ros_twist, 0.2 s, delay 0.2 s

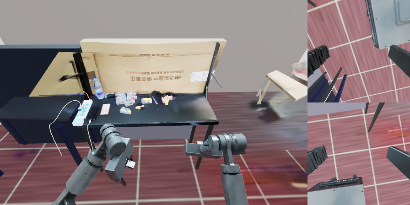R 524 -241 87, 42 -6 -91, -13 -99 0, 96. L 423 124 86, -4 -16 -99, -97 26 0, 96. Base. Camera 57 1 806, 80 0 -61, 0 -100 1

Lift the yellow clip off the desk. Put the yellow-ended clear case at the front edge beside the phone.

right_twist: {linear: {x: 0.000, y: 0.000, z: 0.000}, angular: {x: 0.00, y: 0.00, z: 0.00}}
right_gripper: {position: 0.096}
left_twist: {linear: {x: 0.000, y: 0.000, z: 0.000}, angular: {x: 0.00, y: 0.00, z: 0.00}}
left_gripper: {position: 0.096}
cmd_vel: {linear: {x: 0.049, y: 0.014}, angular: {z: -0.01}}
